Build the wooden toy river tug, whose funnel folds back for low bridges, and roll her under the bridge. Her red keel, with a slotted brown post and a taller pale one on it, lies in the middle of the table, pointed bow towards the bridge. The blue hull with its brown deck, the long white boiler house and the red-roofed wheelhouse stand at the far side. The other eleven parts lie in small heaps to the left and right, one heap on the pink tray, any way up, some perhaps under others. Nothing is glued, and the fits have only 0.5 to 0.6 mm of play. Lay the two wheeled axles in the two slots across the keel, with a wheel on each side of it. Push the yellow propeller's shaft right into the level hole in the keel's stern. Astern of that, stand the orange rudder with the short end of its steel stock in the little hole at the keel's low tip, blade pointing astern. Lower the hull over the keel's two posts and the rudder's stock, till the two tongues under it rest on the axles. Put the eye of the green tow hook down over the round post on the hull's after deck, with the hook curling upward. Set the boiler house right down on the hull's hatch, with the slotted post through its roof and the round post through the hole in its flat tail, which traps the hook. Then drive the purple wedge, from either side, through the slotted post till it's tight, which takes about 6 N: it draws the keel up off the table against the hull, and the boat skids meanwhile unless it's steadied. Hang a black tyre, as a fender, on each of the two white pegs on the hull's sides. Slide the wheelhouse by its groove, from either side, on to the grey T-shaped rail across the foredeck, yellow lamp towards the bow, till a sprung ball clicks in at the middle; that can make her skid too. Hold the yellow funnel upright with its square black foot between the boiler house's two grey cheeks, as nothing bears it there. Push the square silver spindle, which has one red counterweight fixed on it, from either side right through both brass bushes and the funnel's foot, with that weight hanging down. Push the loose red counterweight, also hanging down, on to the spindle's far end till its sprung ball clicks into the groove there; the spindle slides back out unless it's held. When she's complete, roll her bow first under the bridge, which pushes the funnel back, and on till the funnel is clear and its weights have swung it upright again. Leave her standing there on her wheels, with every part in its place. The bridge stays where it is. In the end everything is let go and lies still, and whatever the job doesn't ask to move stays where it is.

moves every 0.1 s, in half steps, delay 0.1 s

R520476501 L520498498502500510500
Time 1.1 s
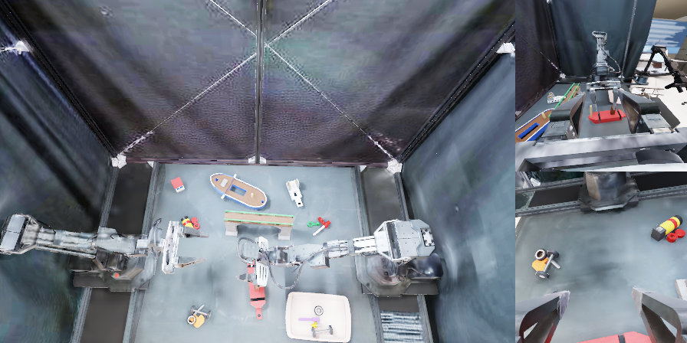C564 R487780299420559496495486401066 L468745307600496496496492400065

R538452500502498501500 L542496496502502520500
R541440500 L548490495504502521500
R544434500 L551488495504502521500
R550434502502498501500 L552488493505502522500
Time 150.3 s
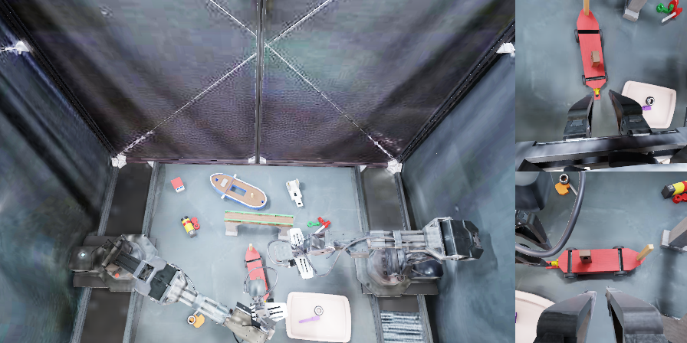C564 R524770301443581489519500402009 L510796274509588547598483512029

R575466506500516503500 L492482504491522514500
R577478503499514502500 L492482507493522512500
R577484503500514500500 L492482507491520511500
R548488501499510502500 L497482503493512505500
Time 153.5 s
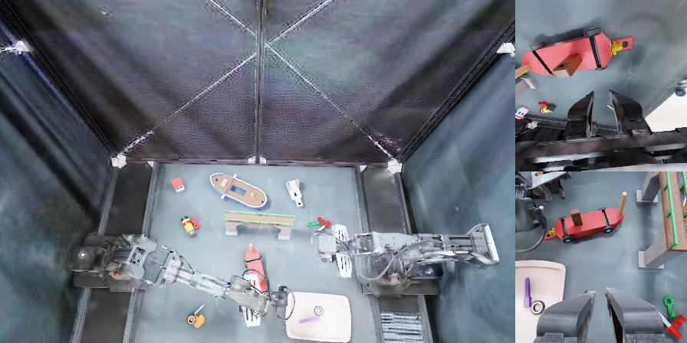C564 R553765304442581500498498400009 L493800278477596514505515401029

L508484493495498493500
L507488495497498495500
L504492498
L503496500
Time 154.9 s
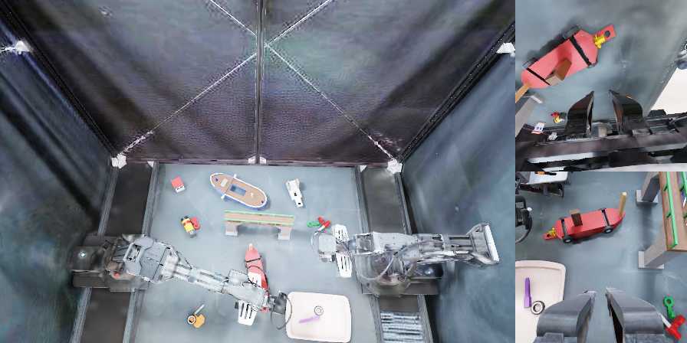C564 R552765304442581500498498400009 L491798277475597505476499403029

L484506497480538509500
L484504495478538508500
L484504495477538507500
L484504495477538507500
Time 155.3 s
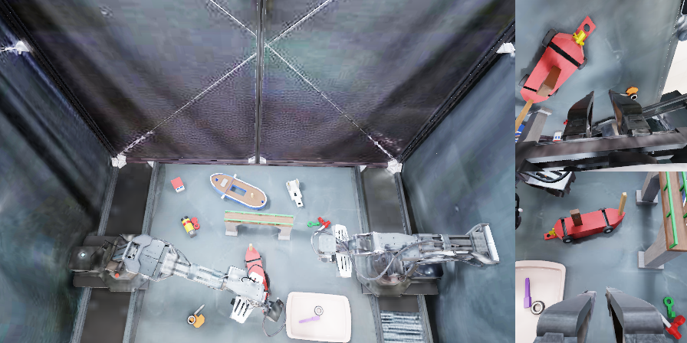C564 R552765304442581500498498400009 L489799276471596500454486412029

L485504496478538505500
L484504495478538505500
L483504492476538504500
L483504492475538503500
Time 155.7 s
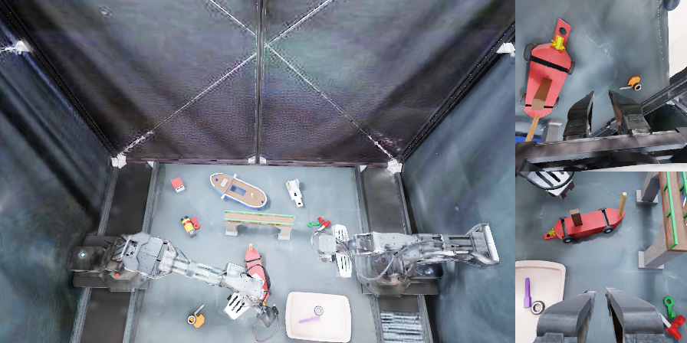C564 R552765304442581500498498400009 L486799276468595494435474429029

L485504493473536504500
L486502491475536503500
L483504492475536503500
L483502489473538501500
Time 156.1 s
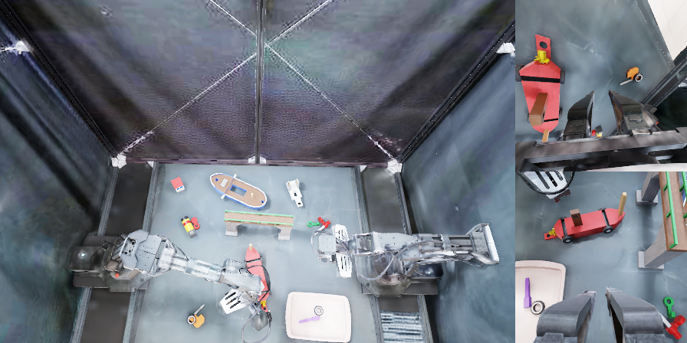C564 R552765304442581500498498400009 L484799275465593488421464450029

L483502489472536500500
L483504489472536500500
L486504489472536500500
L486504489473536499500
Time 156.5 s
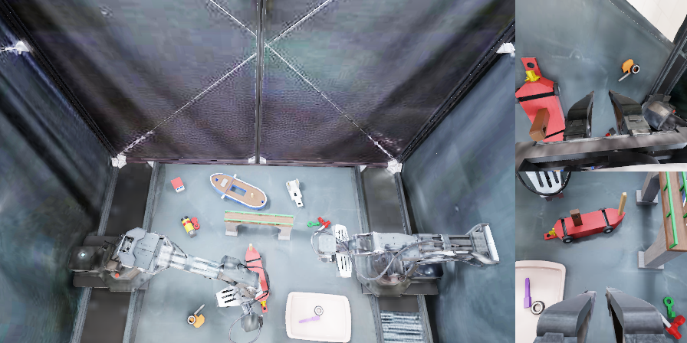C564 R552765304442581500498498400009 L482799274463591482412459476029

L484504487471534497500
L484502485471534497500
L486502486470534496500
L484502485470534496500
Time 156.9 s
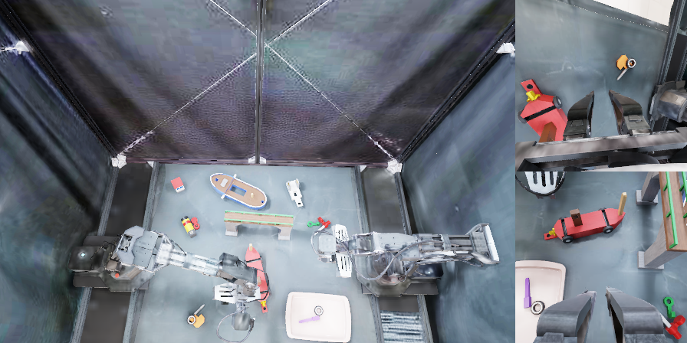C564 R552765304442581500498498400009 L480799272461589476408461503029

L486502486471534495500
L484500485471534495500
L484502485469534493500
L486502486469532493500
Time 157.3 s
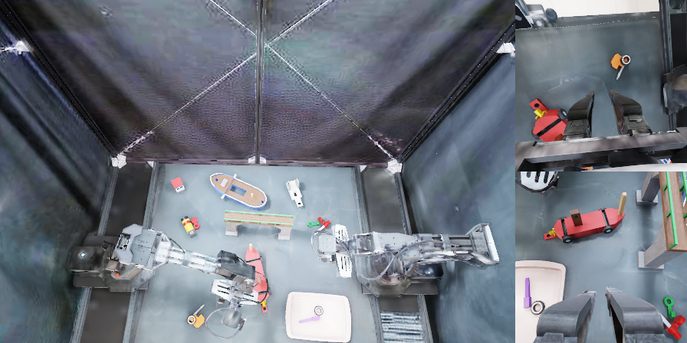C564 R552765304442581500498498400009 L478799270460587470410468529029

L484502485469532493500
L483500486468532492500
L480502486468532492500
L478504490468530492500
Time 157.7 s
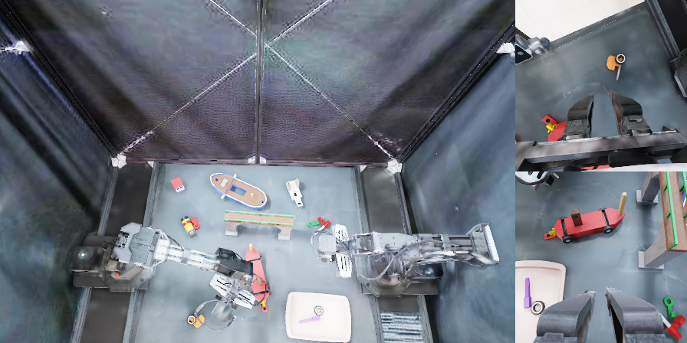C564 R552765304442581500498498400009 L476798269459584464417482552029

L476504491468530492500
L475504493468528492500
L473506491466528491500
L464514500471520497500
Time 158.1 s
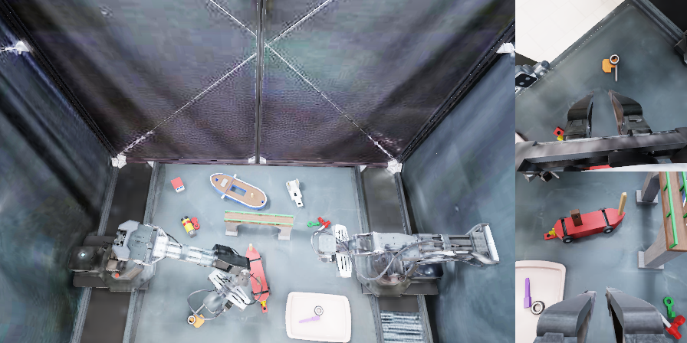C564 R552765304442581500498498400009 L473798268458580457428499569029

L455522508475514505500
L465518505485506509500
L468520505493500512500
L468522502496500515500
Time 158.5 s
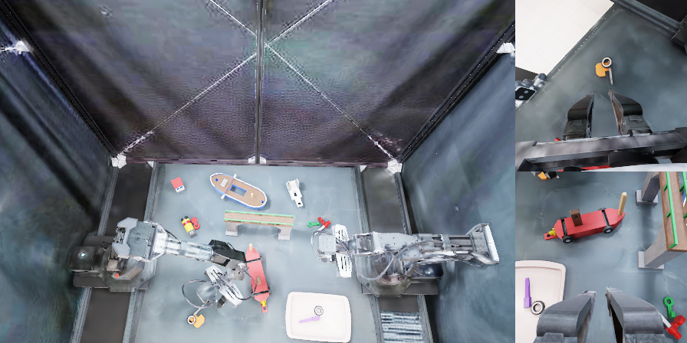C564 R552765304442581500498498400009 L468800270455575452433508574029

L469524503496500515500
L472526503497498516500
L473526501497498516500
L476526501497498516500
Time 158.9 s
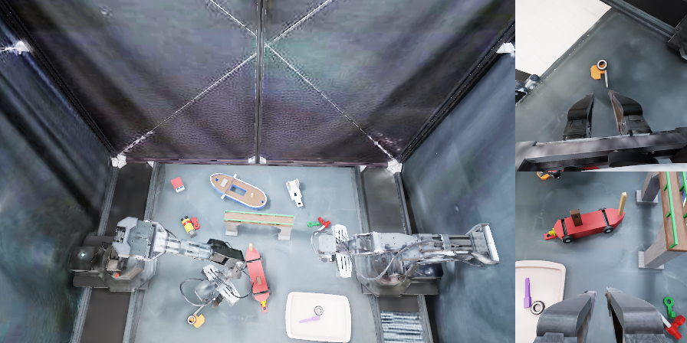C564 R552765304442581500498498400009 L464802271452573451432505574029

L476526501497500516500
L474526500497500516500
L474526500496500515500
L477522500497500513500
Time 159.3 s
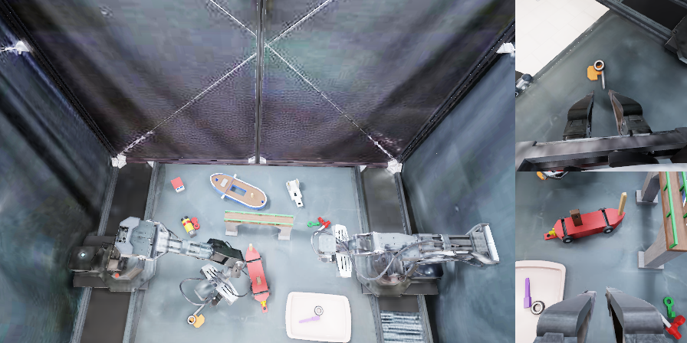C564 R552765304442581500498498400009 L462804272450571451432502573029

L483518499497500510500
L485516496497500510500
L487516494498500509500
L488514496498500509500
L488514496497500507500
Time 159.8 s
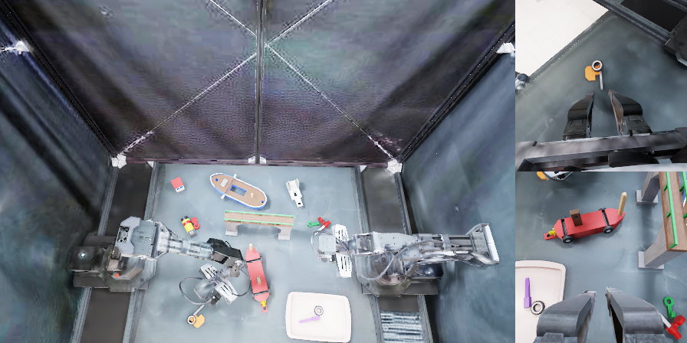C564 R552765304442581500498498400009 L461805272449570450431501573029

L488510496497500507500
L493506497
hold
hold
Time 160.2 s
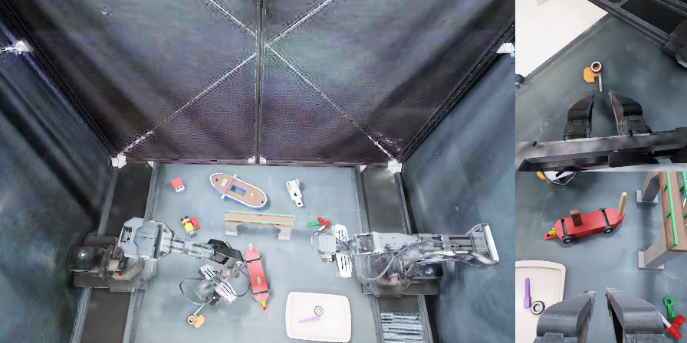C564 R552765304442581500498498400009 L460806272447568449431500572029

hold
hold
L492510494
L486522486
L482530481
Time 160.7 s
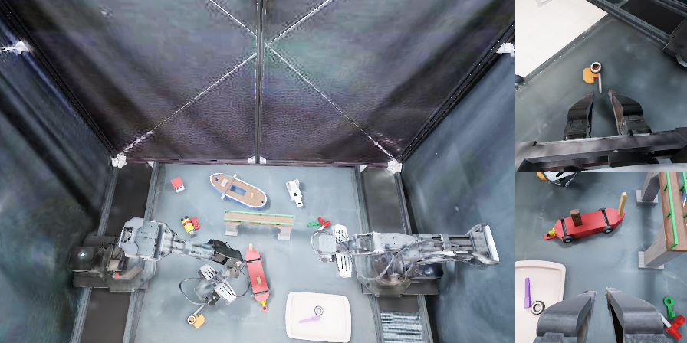C564 R552765304442581500498498400009 L459807271447567449431500572029

L480532476
L482526478
L485518480
L490510487
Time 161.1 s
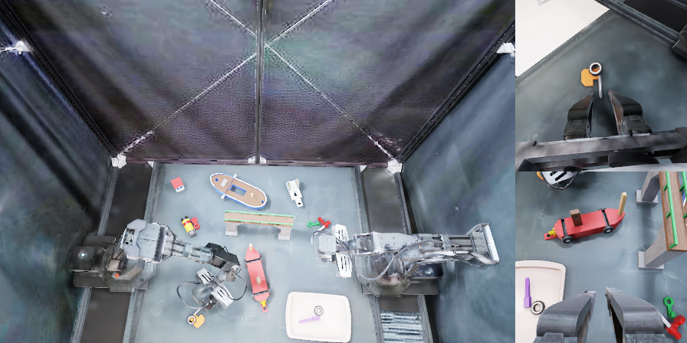C564 R552765304442581500498498400009 L457812269447567448430500572029

L493506492
L495504493
L497504495
L497504495
L497504495
L497504495501502498470
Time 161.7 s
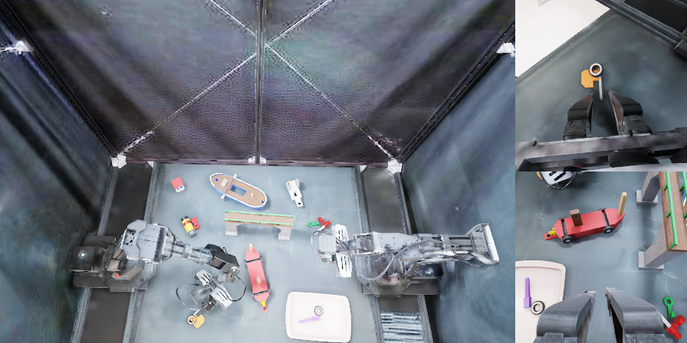C564 R552765304442581500498498400009 L456812268447567448430500572029

L497504495500502500470
L500502497501502498484
L501502498501502498493
L501504498501500498493
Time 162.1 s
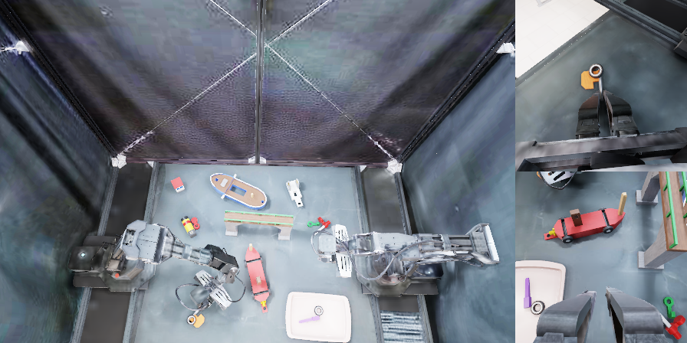C564 R552765304442581500498498400009 L456812268447567448431500572007

L498504499500500500493
L505502507
L512500517
L517496527
L524496534
L527494543
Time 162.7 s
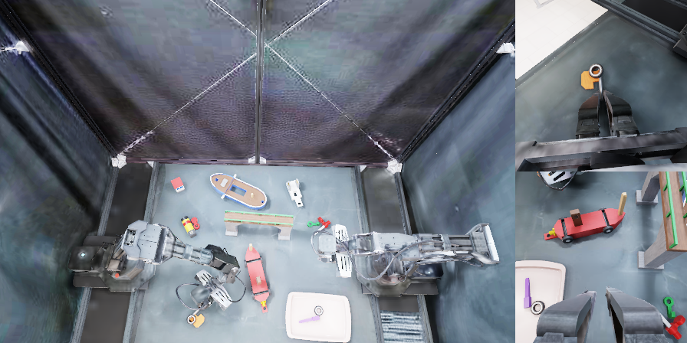C564 R552765304442581500498498400009 L456812268446567449432500573007

L529490544
L527476540
L525464533
L521450528
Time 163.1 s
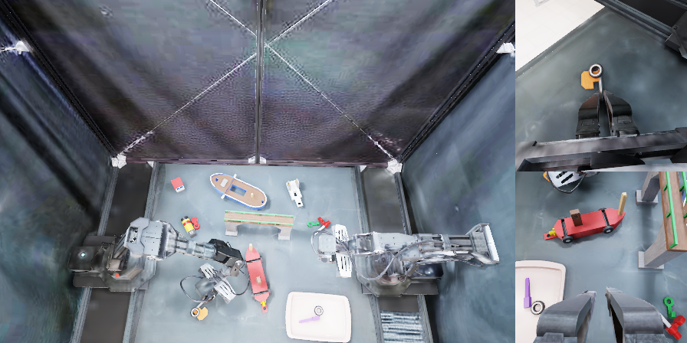C564 R552765304442581500498498400009 L459811274445567450432499573007

L521440525
L519450518
L516468513
L512480510
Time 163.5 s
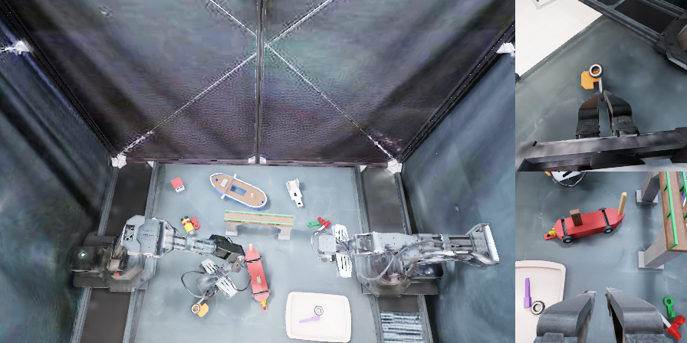C564 R552765304442581500498498400009 L460806276444566450432499574007

L514482511
L514482511
L509486508
L507492503
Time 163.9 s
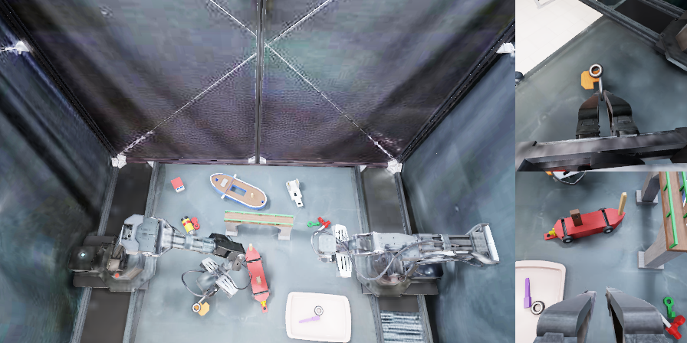C564 R552765304442581500498498400009 L461804277446567449432500573007

L504496501
hold
hold
hold
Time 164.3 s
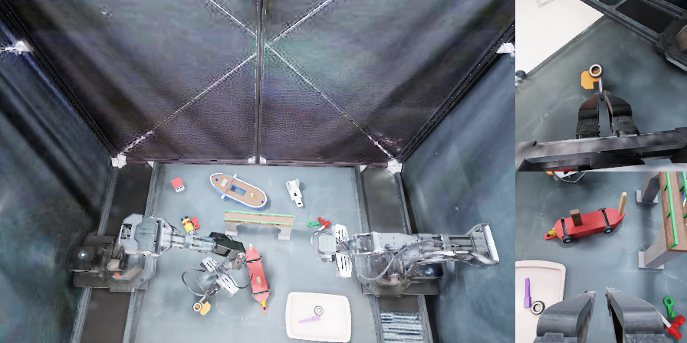C564 R552765304442581500498498400009 L462803277446567449431500573007

hold
L514492509510502490493
L527484514519504479493
L540474517525506469493
L546470516528508466493
L554464513529508464493
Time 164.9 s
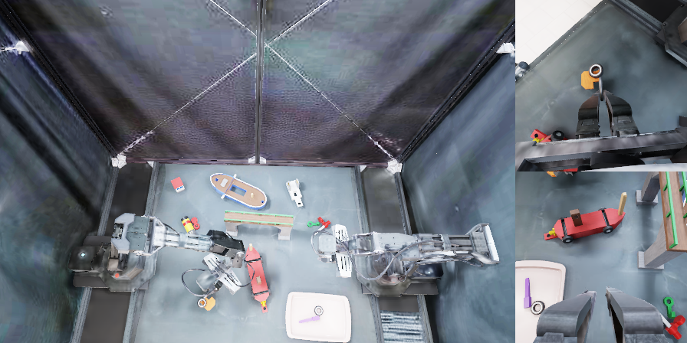C564 R552765304442581500498498400009 L467799281455578457431500573007

L557464512530506463493
L564460510529506461493
L568458508527506460493
L573454505526506459493
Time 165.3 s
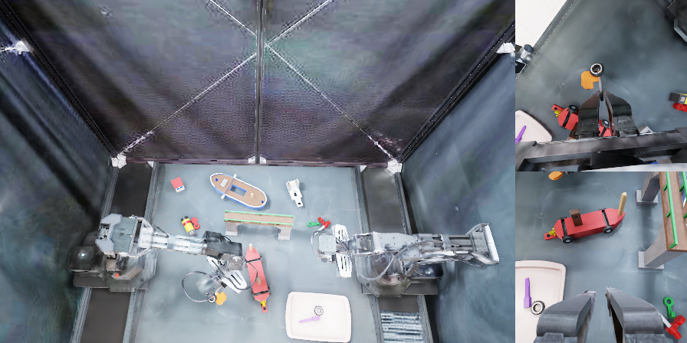C564 R552765304442581500498498400009 L477793284473593473433502574007

L576450502526504459493
L578446499524504458493
L579444494524504458493
L580440490522504456493
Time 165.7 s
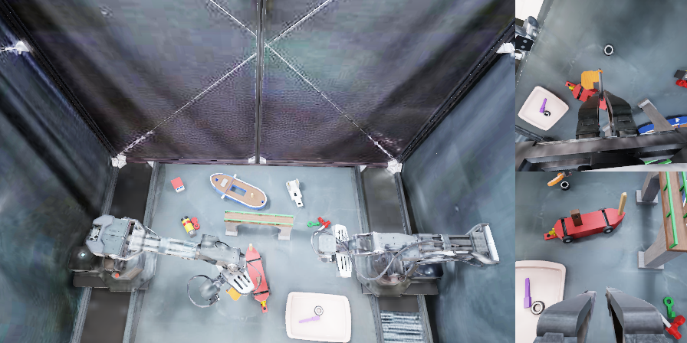C564 R552765304442581500498498400009 L489784286496599488434506575007

L581436486521502455493
L583432483521502455493
L583430480521504455493
L580430474519504454493
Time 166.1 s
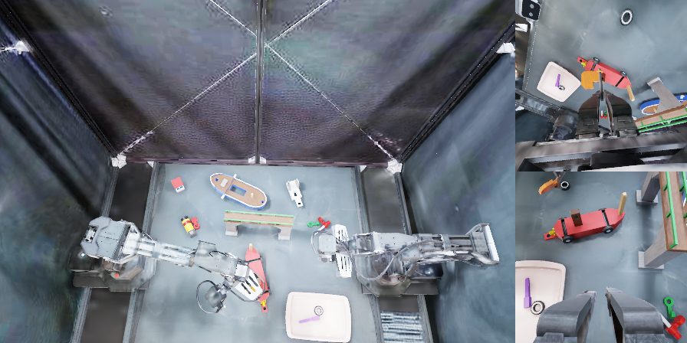C564 R552765304442581500498498400009 L502773286521598502436512576007

L578432470519506454493
L573432464519506454493
L571432460519508454493
L565444452519510454493
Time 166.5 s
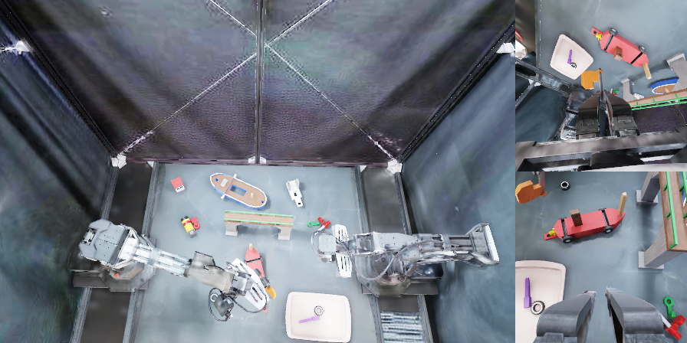C564 R552765304442581500498498400009 L514762282545589512440519578007

L560454448521512455493
L548480441523518459493
L536506439526522465493
L517548441527526476493
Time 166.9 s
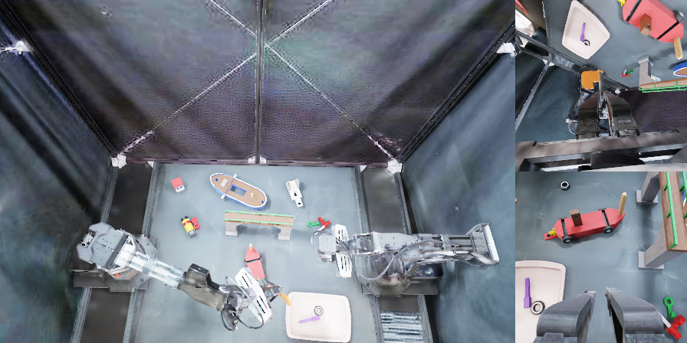C564 R552765304442581500498498400009 L523754276567572519450525583007

L503574446527528483493
L497572456523524490493
L490578464520524498493
L484584472519522502493
